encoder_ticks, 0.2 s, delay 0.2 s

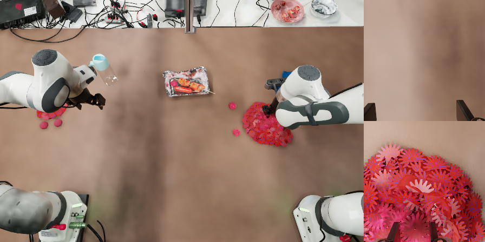R joints 0 9 17 -147 -6 155 15, 421 -380 68, -1 0 -100, 12 -99 0, 34. L joints -14 -13 -2 -151 0 138 -17, 400 416 181, 0 0 -100, 1 -100 0, 87. Camera -2 4 1070, 36 3 -93, 2 -100 -2
2049,2148,2246,371,1974,3816,2220,34,1883,1897,2023,329,2048,3617,1857,87

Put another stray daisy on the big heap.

2047,2142,2245,360,1962,3825,2232,0,1883,1897,2023,329,2048,3617,1857,88
